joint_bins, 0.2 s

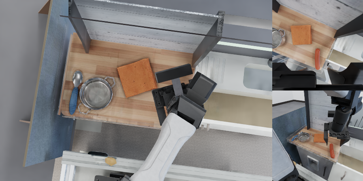R joints -24 88 63 -54 -11 -47, 250 -111 85, 24 11 -96, 40 -92 0, 74. Camera 172 -1 1230, 11 2 -99, 15 -99 0

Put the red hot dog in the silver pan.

128 128 128 128 128 128 254
